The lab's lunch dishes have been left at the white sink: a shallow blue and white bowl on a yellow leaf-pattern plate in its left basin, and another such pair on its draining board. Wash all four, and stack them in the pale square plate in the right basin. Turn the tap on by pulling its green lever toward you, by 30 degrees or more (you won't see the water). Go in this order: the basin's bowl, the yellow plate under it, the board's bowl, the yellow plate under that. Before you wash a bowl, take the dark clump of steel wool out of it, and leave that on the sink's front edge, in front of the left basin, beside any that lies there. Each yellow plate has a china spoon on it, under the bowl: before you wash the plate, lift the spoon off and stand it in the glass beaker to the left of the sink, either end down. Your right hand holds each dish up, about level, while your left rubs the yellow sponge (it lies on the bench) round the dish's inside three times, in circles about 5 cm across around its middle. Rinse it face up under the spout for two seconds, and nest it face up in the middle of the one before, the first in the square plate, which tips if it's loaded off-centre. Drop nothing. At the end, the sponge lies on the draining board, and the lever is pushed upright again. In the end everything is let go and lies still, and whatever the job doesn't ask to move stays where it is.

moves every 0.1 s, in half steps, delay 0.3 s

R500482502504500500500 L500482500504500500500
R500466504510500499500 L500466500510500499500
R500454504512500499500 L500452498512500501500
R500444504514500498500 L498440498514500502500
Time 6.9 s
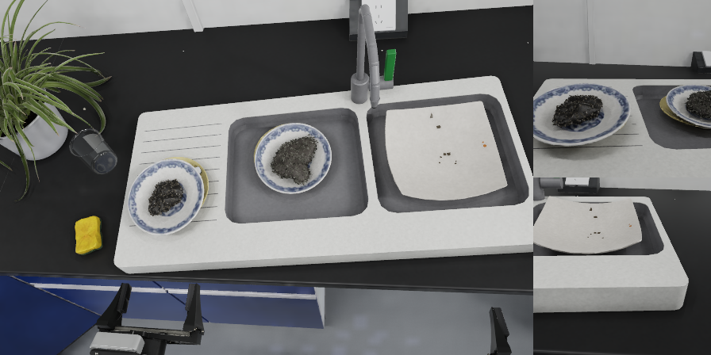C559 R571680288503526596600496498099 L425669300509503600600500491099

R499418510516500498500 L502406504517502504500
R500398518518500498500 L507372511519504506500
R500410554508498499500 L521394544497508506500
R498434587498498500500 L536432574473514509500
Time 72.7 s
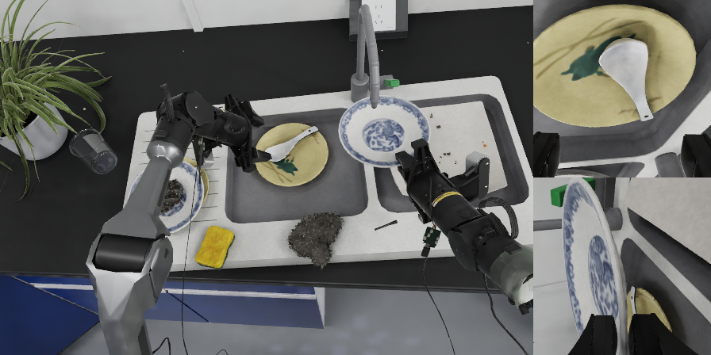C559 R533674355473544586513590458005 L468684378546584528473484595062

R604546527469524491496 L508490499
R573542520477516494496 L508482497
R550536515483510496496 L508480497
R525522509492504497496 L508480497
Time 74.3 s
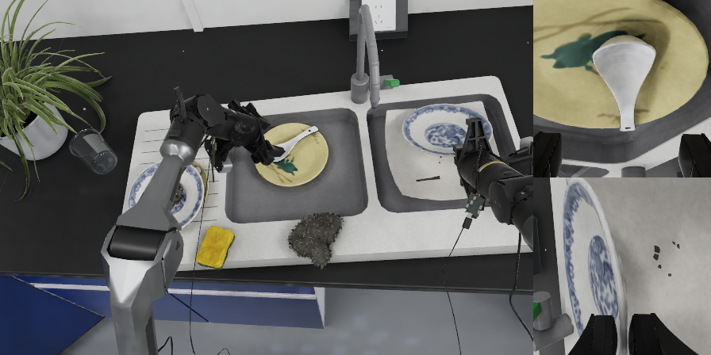C559 R559683361494566575507575434005 L472689382548583529456495590061

R502502504 L500494500
R502504504 L500494500
R502504504 L500494500
R502502504 L500494500
R502502504 L500494500
R502502504 L500494500
R502504504
R502502504
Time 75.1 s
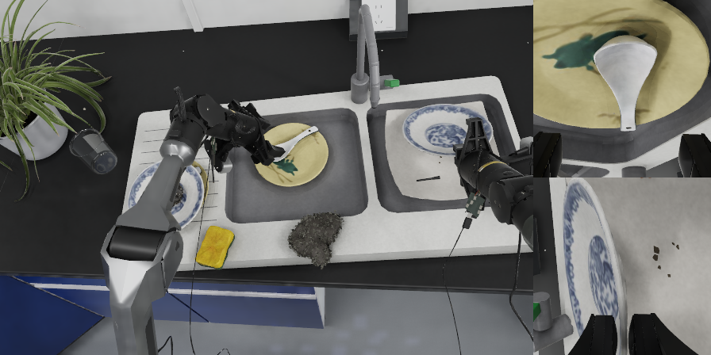C559 R559683361494566575507575434005 L472689382548583529456495590061

R502502504
R502502504
R502502504
R502502504
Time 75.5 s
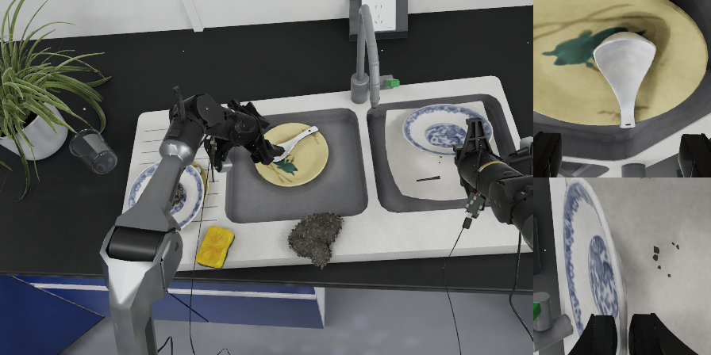C559 R559684361494566575507575434005 L472688382549582529456494590061

R502516500 L500520500496498502500
R499528494496500500496 L500540500494498505500
R499538490 L498558502493498507500
R497544488494500501496 L496574502491498509500
R495546489 L492582503491498511500
R493544489496500500496 L490582503491498511500
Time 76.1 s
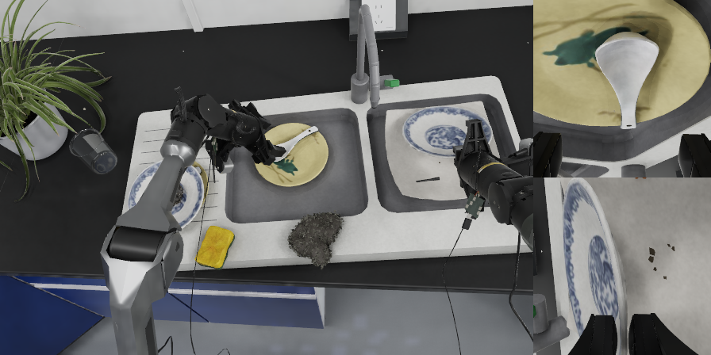C559 R559686361495567574507574433005 L473689382548583529455495589061

R493538491 L491570505493500511500
R491532491496498500496 L492558505493500509500
R492542481484498498509 L492544501495500509491
R495558470467498496500 L494530501499500506491
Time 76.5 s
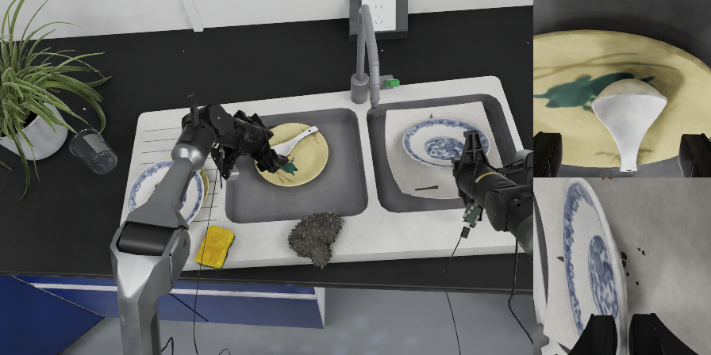C559 R560692359495569572506572431005 L472700382545585526454497589061

R496570462455498495514 L492526501499500506464
R499576456447498494505 L492526499498502504467
R497572456451498495500 L492522499496502504478
R497562456455498497500 L492522497496502504478
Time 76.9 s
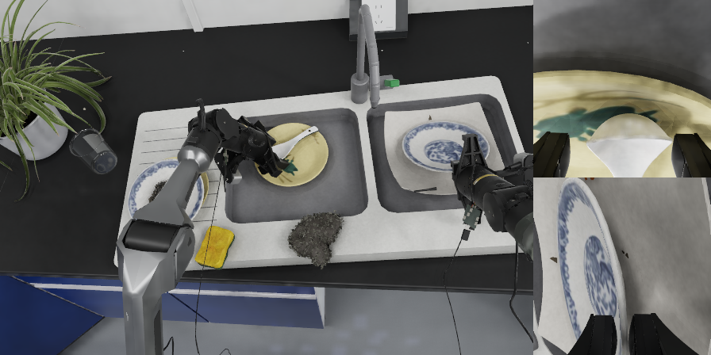C559 R560695358496573568506568427008 L473705383543587525454497589047

R495536458468498498508 L491498493498504504478
R495512458476500499509 L489476489500504502490
R495494452482498498514 L480444482506508501490
R492478451486498500510 L473414477510512501490
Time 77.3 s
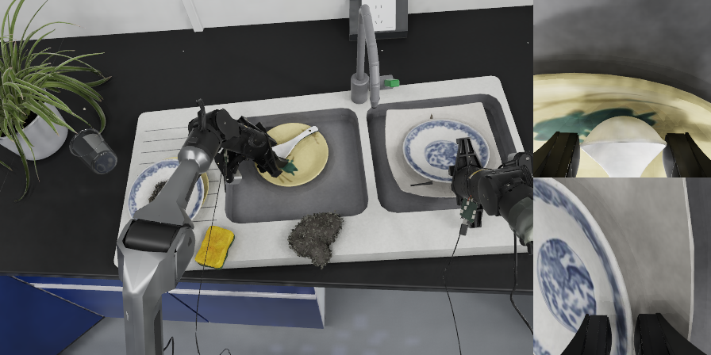C559 R560700356496584555508555417013 L473705383543587526453497588043

R468456443506492501506 L453396479528524515490
R443446436522484502500 L434392483541532528490
R401458439525474503500 L414406487553540544490
R374474454519466504500 L401418495563546557490
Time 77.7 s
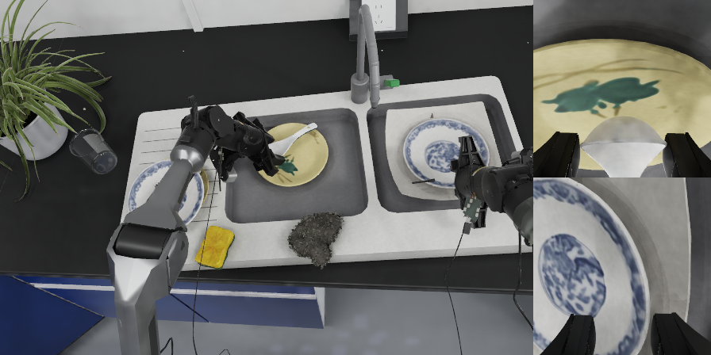C559 R559695354496584554508554416028 L471696380544585527457493590043

R354498470508462503500 L393424500568548567490
R347514481500462500500 L392426504569548575490
R344522487494462499500 L390424506569546579490
R344528491491464495500 L388424506570544583490
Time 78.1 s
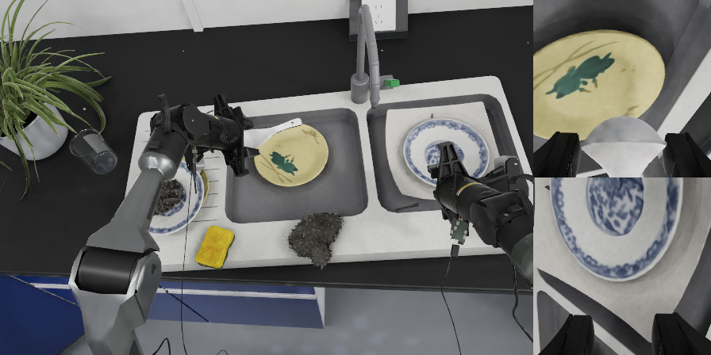C559 R543683348485573566517568429029 L460679376535583543482461591043

R352536506487466491509 L382432507570540587490
R360542522483468488509 L378436506568536591490
R376550542478470486514 L370448506567530595490
R389552553476470485510 L366454505567526599490
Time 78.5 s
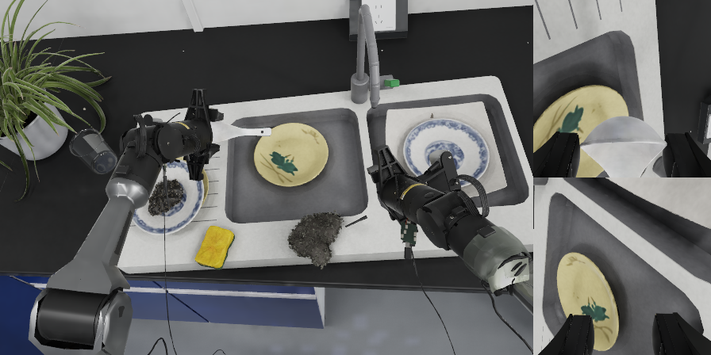C559 R517681349470570565531572437032 L445667373520574564524433570043

R426562557476474487507 L361466501566520603490
R456568553476474487500 L359472498564514606490
R484560534479480490500 L359486496560502608490
R500548522483484492500 L358496494558494608490
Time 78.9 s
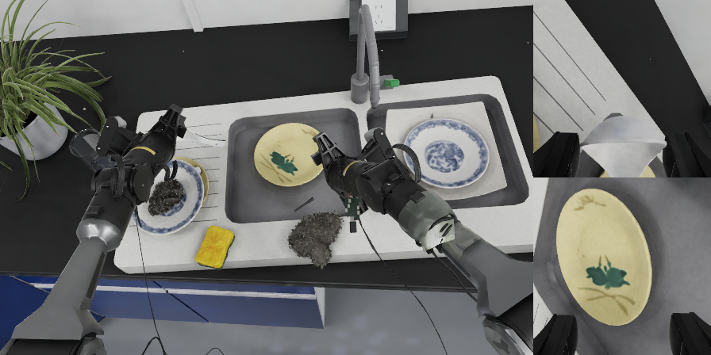C559 R495685360463575555544567440048 L424661370503555584564435541043

R506528501487490495500 L362496491551486599490
R503512488490494497500 L372498490544482588490
R502504480490498499500 L392500492532482571490
R502502478490498499500 L409500494523484558490
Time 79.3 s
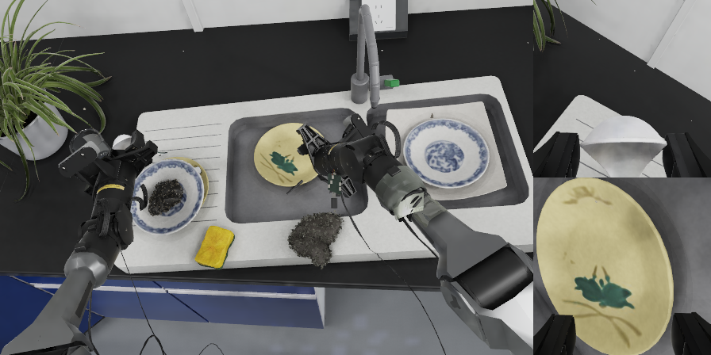C559 R490694369461579546553561441049 L400662367482525595591467526043

R502504478490498499500 L434498499515488543490
R504502477490498499500 L452496503512492533490
R504504477490498499500 L477494509509498523490
R504504477490498497500 L491492511508502517490
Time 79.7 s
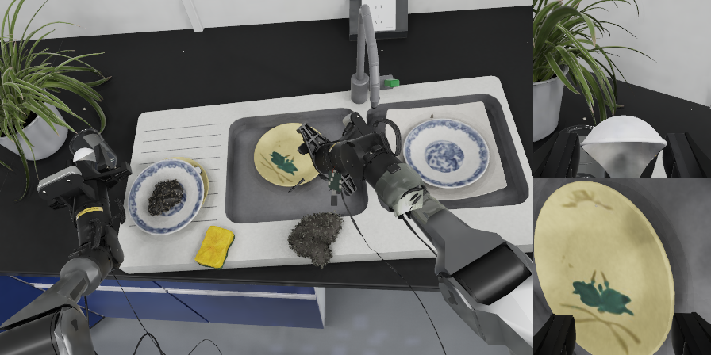C559 R490695370460579546554561441049 L380664363465504594593493535043

R504504479490498497500 L499490512508504515490
R504504479490498497500 L501490512508506513490
R504504477490500499500 L501490512508506513490
R506506477490500499500 L501490512508506513490
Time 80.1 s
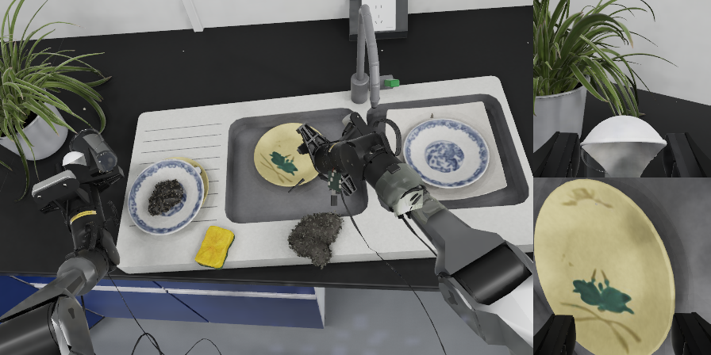C559 R490695370460579546554561441049 L376664362461501592592498539043

R506506477490500499500 L504490514508506513490
R506506479490500497500 L504490514508506513490
R506504479492500497500 L504490514508506513490
R506504479492500499500 L504492514508506513490
R504504477490500499500 L506492513508506513490
R504504479490500499500 L506492513508506513490
R504502479492500499500 L504490514508506513490
R504502479492500499500 L504492514507506511490
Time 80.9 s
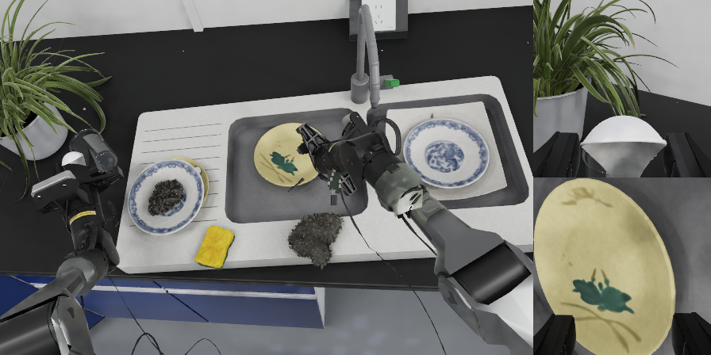C559 R490695370460580545554560441049 L376664362461501592592499539043

R504502479492498499500 L504492514507506511490
R504504479492500499500 L504492514508506513490
R504502479492500499500 L503492512506506513490
R506502479492500499500 L504490514506506513490
R504502479492500499500 L506490513508506513490
R504502479492500499500 L506490513508506513490
R504502479492500499500 L504490514507506511490
R504502479492500499500 L503490512507506511490
R504502479492500499500 L503490512508506513490
R502500482492500499500 L504490514506506513490
R500496486494498499500 L506490513506506513490
R501494490 L506490513508506513490
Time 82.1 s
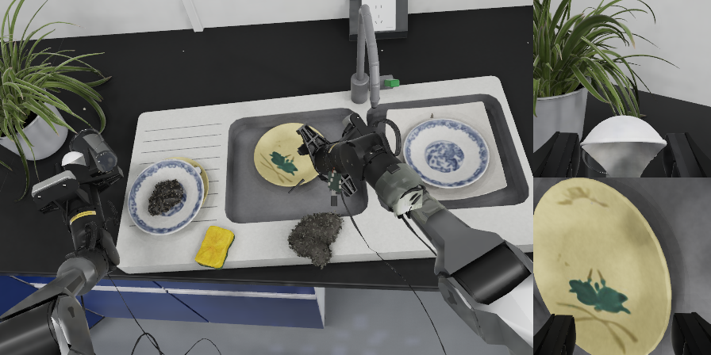C559 R490696369460580545554560441049 L376664362461500592592499539043

R499492494 L504490514507506511490
R500490496 L503490512507506511490
R500490496 L503490512508506513490
R500490496 L500476520514506521490
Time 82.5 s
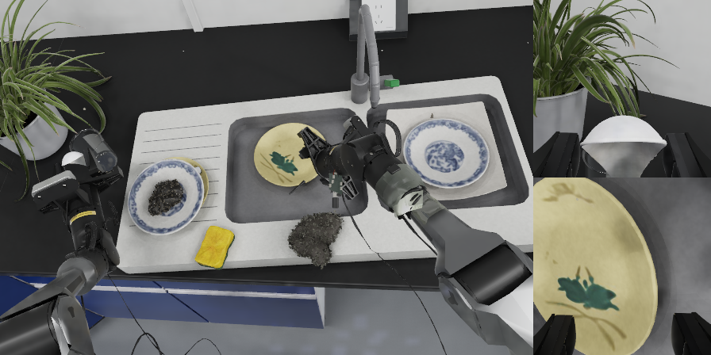C559 R491697368461582542555557439049 L376664362461500592592499539043

R498490496 L497460528523506526490
R498490496 L487458544525506525490
R500490496 L480460557523506524490
R500490496 L475472563514504521490
R498490496 L473482565510504517490
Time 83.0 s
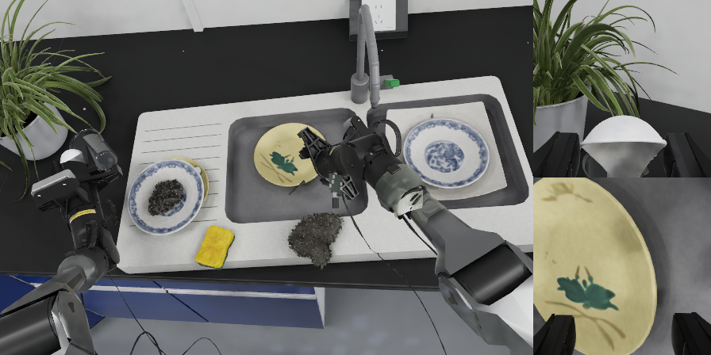C559 R491697367461582542555557439049 L375663364461495592592500539043

R500492496 L477500563502504514490
R500492496 L479514561495504511490
R500492496 L482528556491504507490
R498492496 L483532550489504505490
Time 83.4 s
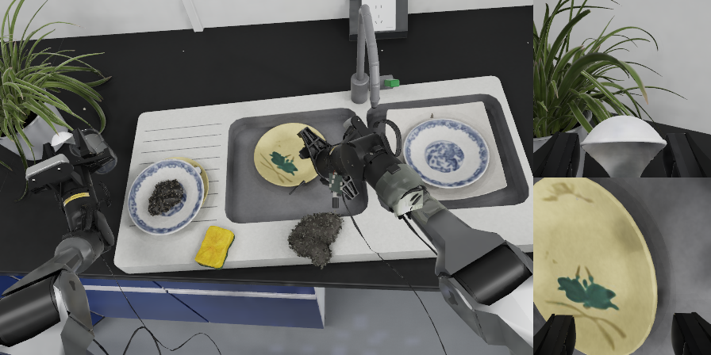C559 R491697367461582542555557439049 L370660373461489591592501539043

R500492496 L485532544488504503490
R500492496 L484530540490504503490
R498494496 L484524536492504497490
R500494496 L481520532493504493490
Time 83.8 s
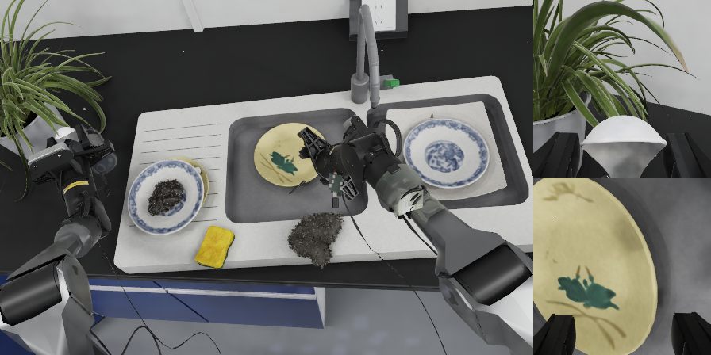C559 R491697367461582542555557439049 L366667380461499592592502539043

R500494496 L479514528497502488490
R500496496 L479512527498502484490
R498496496 L481506526498502486490
R498496496 L481502524501500488490
